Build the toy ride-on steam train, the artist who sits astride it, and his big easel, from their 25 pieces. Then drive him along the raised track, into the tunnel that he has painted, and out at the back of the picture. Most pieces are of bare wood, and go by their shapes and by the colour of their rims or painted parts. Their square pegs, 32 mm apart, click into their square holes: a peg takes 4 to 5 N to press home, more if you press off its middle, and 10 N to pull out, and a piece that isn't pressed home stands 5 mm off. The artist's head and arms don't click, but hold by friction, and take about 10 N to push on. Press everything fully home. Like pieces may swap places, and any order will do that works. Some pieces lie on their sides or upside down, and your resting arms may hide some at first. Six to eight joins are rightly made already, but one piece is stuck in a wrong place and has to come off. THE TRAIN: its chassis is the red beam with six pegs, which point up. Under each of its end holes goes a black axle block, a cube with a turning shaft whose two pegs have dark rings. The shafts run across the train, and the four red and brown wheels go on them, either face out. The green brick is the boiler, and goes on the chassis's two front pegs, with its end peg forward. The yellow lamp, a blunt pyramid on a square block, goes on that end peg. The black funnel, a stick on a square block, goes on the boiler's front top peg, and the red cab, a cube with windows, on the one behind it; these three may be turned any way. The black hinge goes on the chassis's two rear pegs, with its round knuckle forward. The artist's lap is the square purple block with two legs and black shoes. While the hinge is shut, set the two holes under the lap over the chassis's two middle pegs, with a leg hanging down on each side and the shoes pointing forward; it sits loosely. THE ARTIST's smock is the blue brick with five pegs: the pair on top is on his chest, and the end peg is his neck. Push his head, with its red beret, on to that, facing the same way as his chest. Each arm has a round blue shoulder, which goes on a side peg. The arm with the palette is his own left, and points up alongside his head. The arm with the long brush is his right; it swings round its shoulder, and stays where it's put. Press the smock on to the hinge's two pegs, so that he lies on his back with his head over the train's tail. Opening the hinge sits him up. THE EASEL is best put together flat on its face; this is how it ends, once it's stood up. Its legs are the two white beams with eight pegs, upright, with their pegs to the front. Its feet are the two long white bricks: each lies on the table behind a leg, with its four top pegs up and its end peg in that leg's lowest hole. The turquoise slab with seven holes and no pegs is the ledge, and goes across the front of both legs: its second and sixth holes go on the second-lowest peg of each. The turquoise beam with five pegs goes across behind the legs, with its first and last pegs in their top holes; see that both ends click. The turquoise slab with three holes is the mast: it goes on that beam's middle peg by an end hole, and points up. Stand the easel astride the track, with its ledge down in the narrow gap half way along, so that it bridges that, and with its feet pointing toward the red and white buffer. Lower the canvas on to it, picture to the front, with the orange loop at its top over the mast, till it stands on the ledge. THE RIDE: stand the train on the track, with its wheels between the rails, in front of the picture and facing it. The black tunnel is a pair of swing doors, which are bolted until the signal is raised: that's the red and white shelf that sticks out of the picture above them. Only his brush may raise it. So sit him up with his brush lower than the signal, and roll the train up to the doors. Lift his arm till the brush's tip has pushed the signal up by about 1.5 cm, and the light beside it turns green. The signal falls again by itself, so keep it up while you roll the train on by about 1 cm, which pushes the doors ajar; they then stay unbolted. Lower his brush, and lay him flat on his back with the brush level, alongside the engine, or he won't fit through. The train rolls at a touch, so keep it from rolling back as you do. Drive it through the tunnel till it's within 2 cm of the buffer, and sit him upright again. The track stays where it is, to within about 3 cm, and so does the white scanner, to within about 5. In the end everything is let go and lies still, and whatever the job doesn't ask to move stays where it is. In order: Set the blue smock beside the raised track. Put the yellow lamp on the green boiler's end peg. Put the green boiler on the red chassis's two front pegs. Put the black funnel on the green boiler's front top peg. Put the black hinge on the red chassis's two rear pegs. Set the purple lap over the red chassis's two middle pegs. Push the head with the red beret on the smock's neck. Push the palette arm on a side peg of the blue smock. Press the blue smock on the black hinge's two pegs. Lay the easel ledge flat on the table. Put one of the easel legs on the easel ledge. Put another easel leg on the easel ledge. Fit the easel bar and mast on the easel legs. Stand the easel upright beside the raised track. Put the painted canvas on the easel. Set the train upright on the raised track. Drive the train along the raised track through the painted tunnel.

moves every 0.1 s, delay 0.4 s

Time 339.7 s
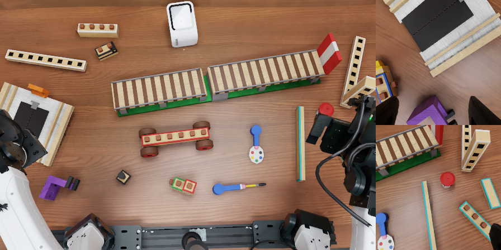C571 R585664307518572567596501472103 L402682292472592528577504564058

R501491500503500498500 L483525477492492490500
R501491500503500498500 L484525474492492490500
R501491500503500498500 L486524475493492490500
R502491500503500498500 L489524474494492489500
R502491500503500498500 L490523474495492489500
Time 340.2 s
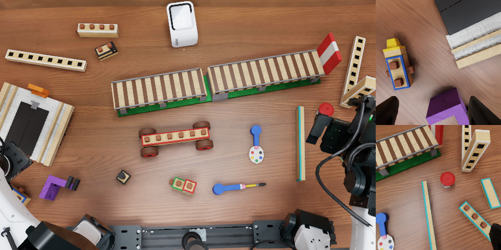C571 R585664307518572567596501472103 L393692283480597512567504574058

R501491500503500498500 L492522475495492489500
R501491500503500498500 L496517483497495492500
R501491500503500498500 L499516491499498495500
R502491500503500498500 L500517495500500497500
R502491500503500498500 L502520495500500496500
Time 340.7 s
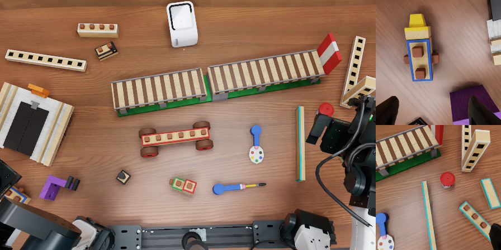C571 R585664307518572567596501472103 L388701272493600501556503583058

R501492500 L504522495499500495500
R501492501 L508523494499500495500
R501492501 L510522494499500495500
R501492501 L510521493499499495500
R501492501 L510521493499499495500
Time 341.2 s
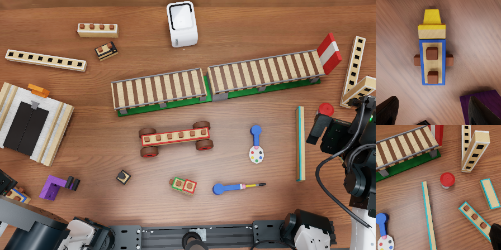C571 R585664307518572567596501472103 L385705270495600500554503584058

R501492501 L510521493499499494500
R502493501 L510519493499500494500
R502493501 L510516494499500495500
R501494500 L510513495499500496500
R500494500 L510512496499500496500
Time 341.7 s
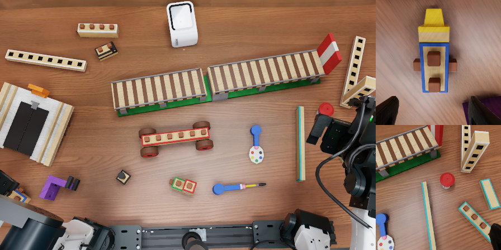C571 R585663307519572567596501472103 L385708269496600500553502585058

R500495500 L510512496499500496500
R501495500 L510512496499500496500
R501496500 L510512496499500496500
R501496501 L510512496499500496500
R500496501 L510512496499500496500
R500496501 L508510496500500497500
R501496500 L505506498
R501496500 L502503499
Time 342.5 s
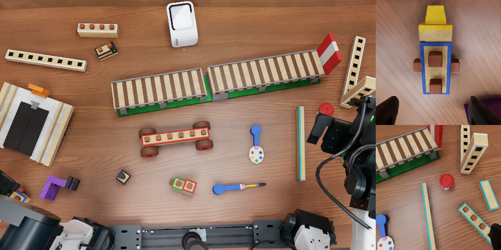C571 R586663307519571568596501472103 L385710269497600499553502585058

R501496501
R500496501
R500496501
R500496501
R501496500
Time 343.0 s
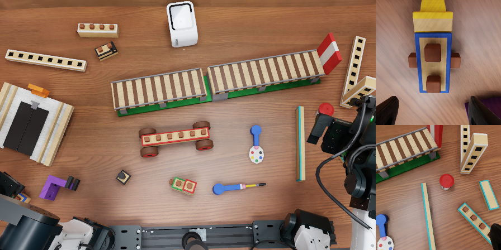C571 R586663307519571568596501472103 L387712268499600498553502585058

R501496500
R501496501
R500496501
R500496501
R501496501
R501496500
R501496501
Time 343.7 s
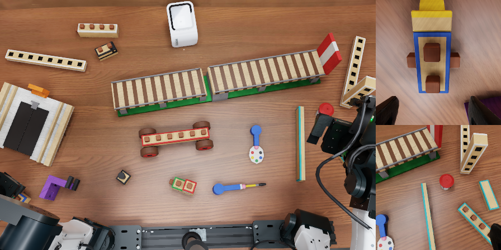C571 R586663307519571568596501472103 L387712268500600499553501585058

R500496501
R500496501 L500508500
R500496501 L500516500
R501496501 L502521499
R501496501 L503520498
R500496501 L502516499
R500496501 L502509499
R501496500 L502507499
R501497500 L501507500
R500497501 L500509500
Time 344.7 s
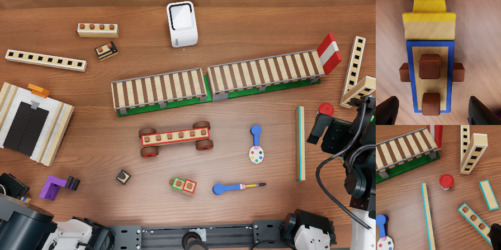C571 R586663307519571568596501472103 L387719268499600500553501585058

R500497500 L501510499
R500497500 L501510499
R500497500 L501508499
R500497501 L501504499
R500497501
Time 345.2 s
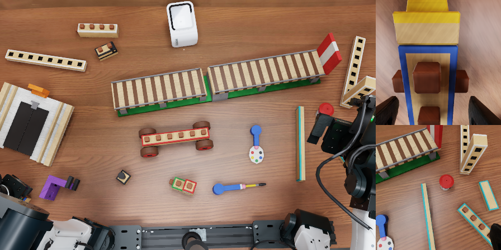C571 R586662307519571568596501472103 L387723268499600500553501585058

R500497500
R501497500
R501497500
R500498501
hold
R500498500
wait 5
L500500500500500500460
L500500500500500500460
L500500500500500500463
L500500500500500500470
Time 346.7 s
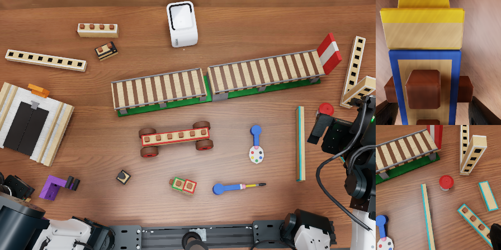C571 R586662307519570568596501472103 L388725268500600499553501585058

L500500500500500500470
L500500500500500500470
hold
hold
hold
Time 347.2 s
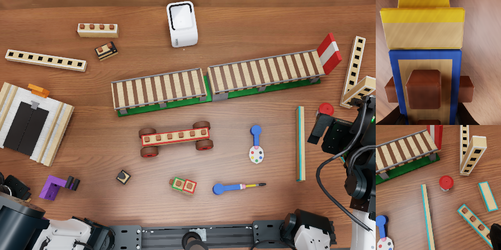C571 R586662307519570569596501472103 L388725268500600499553501585031

hold
L500485500
L500470500
L497471501
R490504503497498506500 L491471519503507508490
R480508506495495513500 L495472533504513509490
R479509506495495514500 L498475532503514508490
R472514506493495518500 L501474535504516509490
R467514505491495520500 L504473537504518509490
R471510503493496518500 L504475532504515508490
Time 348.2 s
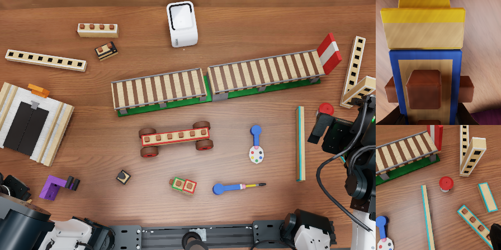C571 R585661307518570569596502473103 L391720269504600497557500582031

R470509503492496519500 L505474533505516509490
R467510501491496521500 L510472535505518508490
R470509502492497518500 L508474532504516508490
R469509500491497519460 L510473532505516508490
R466508498489497521460 L514472533505517508490
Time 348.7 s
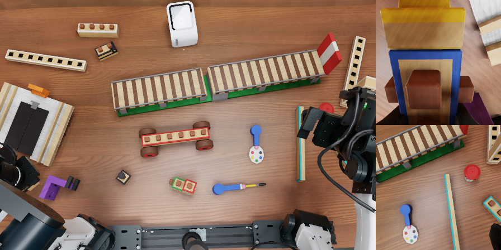C571 R576665310500578562596517478103 L396715280499600500573501568031

R471507498490498518475 L512473529505515508490
R469506497489498519494 L514472529507516508490
R467505496487498520500 L518472529506518508490
R471505496488498518500 L516474526506516507490
R470504495487499518500 L518473526507516507490
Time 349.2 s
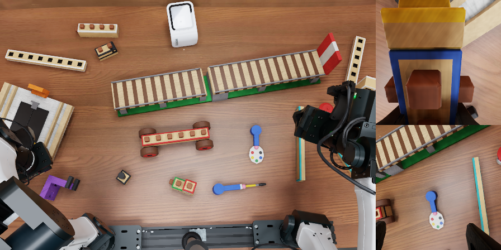C571 R567668311482583553592533479061 L405710291496600503587502549031

R467503494486499519500 L523471526507517507490
R471502495488499517500 L520472524507515507490
R471503494486499517500 L521471524508516507490
R469501492484499518500 L525471522508518507490
R473501493486499516500 L522473520507515506490
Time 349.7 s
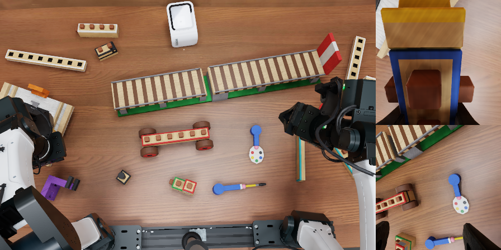C571 R558669310466584541585546476059 L415706298494600506596504528031

R472500492485500516500 L525471519508516506490
R470499490483500517500 L529471518508517506490
R473499492485500515500 L525472516508515505490
R473498492483501515500 L526471515509516504490
R472496490481501516500 L530470513510518504490
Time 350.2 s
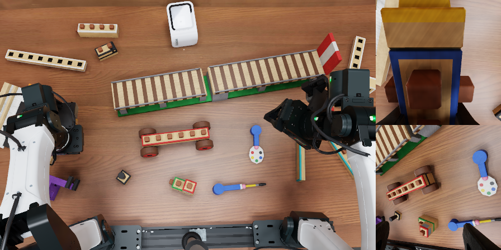C571 R549669309452583528577555469059 L426701304493599511600506507031

R475497491484501514500 L527472512509515504490
R475497491483501514500 L529471510510516503490
R473495490480501515500 L532471508509517503490
R476496492482501513500 L527473507509515503490
R475495492481502514500 L529471506510516503490
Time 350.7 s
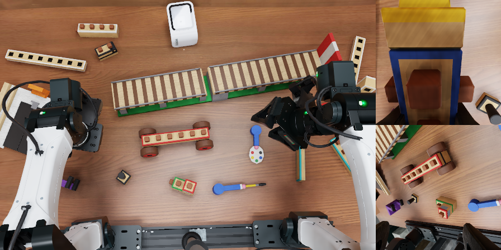C571 R541669306440579514569560459059 L439696306494598517598509484031

R474492490480502514500 L533470503510518502490
R478493491482502512500 L528472503510515502490
R477493492480502512500 L528471501510515501490
R476492491478502513500 L532470497510517501490
R479493493481501511500 L527472499509515500490
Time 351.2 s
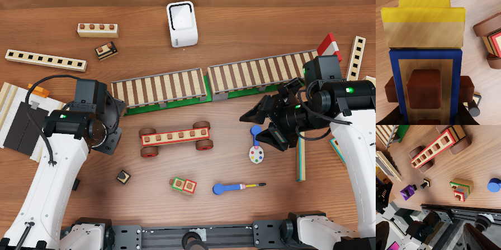C571 R534668304431572500561559447059 L452692305497598522592511462031

R478492493480502511500 L528471497510516500490
R476490493478502511500 L532470493510518500490
R480492493480502510500 L527473494509515499490
R480491494478503510500 L526471492510515498490
R478489493476503510500 L529471487510518498490
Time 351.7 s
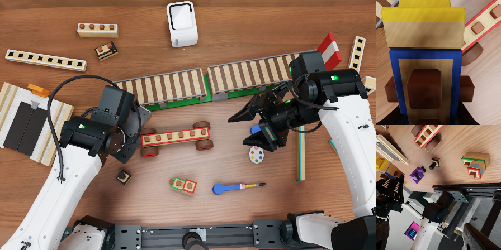C571 R527666303424564488555554436059 L463688303501596526582514445031

R481491495480502509500 L525473490509515498490
R481492496480502508500 L523472490510514497490
R482491496480503508500 L521474489509514498490
R482491496479502508500 L521473486509514497490
R487493497483502506500 L515476493508510497490
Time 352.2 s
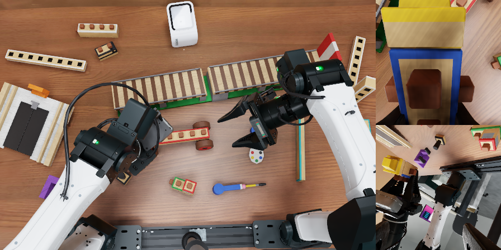C571 R520664301419553476550542425059 L474683296509595530566517427031

R486496497487502505500 L512477494508508497490
R485497496489502504500 L511478494507508497490
R485498495489502504500 L511478493507508497490
R487499494488502504500 L510478494507507497490
R489500493488502503500 L509479495507506497490
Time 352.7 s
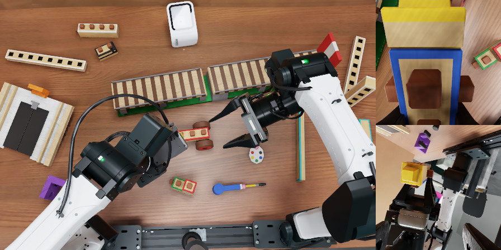C571 R516662300416545469547533418059 L481680291514594531554519418031

R490502492488502503500 L508479496507505497490
R490503492488502502500 L508479496506505496490
R491503490488501502500 L508479496506505496490
R493502490489501502500 L507480498506504496490
R495502491490501502500 L505481499506503496490
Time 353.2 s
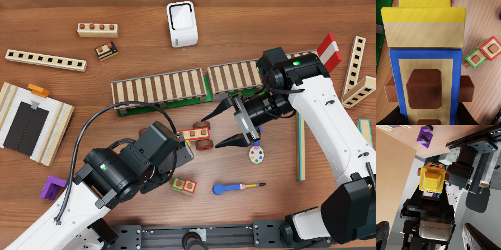C571 R512662300415542468546531417059 L484678288517593532547520414031

R497502492491501502500 L504482500505502497490
R498502492492501502500 L503482501505502497490
R498502492492500502500 L503482501505501497490
R498502492493500502500 L503483501505501497490
R498502492493500502500 L503483501505501497490
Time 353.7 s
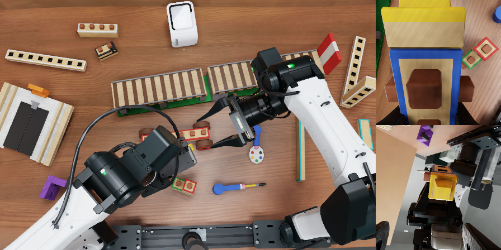C571 R510662299414540468545528415059 L485677286519593532544521413031

R498502492493500502500 L503483502505501496490
R498502492493500502500 L503483502505501496490
R498502493493500502500 L503483502505501497490
R498503493493500502500 L504483501505501497490
R498502493493500502500 L503483502505501496490
R498502493493500502500 L503483502505500496490
R498502493493500502500 L503483502505500496490
R498502493493500502500 L503483502505500496490
R498502493493500502500 L503483502505500496490
R498503493494500502500 L503483502505500496490
R498503495496500501500 L502486501504500497490
R499502498 L501492500
L500497500
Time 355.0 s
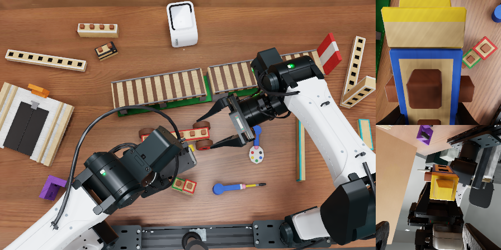C571 R510662299414539467545526415059 L485677286520593532543521412031

hold
hold
R493505497
R487509494
R489506493497501499500
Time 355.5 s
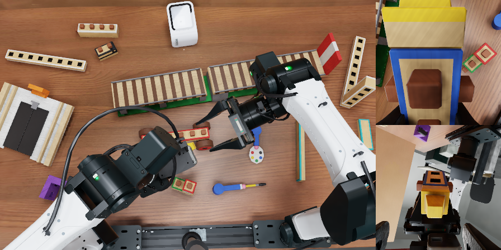C571 R509662298414537466545524414059 L486673287522591535543523413031

R491501491495503499500
R491500493497503500500
R490501492496502499500
R494499494495502499500
R495499495496502499500
R495498495
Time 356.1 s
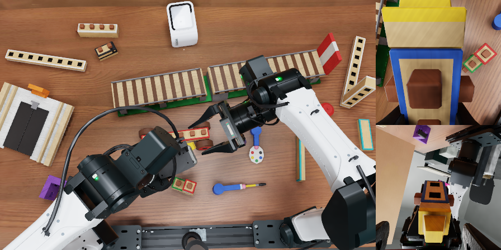C571 R504666296413537466545526415059 L486673287522591536544524413031

R493498494
R493498495
R494499495
R496500496
R499499497
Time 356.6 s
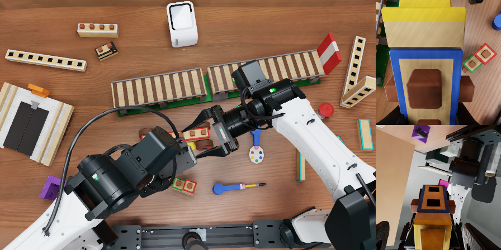C571 R501668295413536465544524414059 L486673287522591536544523413031

R500498499
R501497499
R501497500
R501497500
R501498500
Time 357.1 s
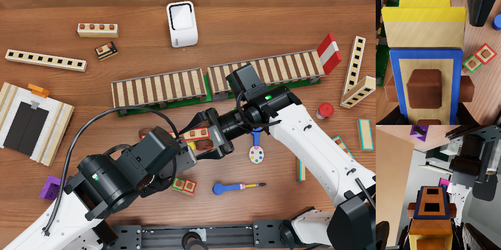C571 R499668293413535465544521413059 L486673287522591536544523413031

R501497500
R501498500
R501498500
R501498500
R501498500
R501498500
R501498500
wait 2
R500501500501500499460
R500500500501500499460
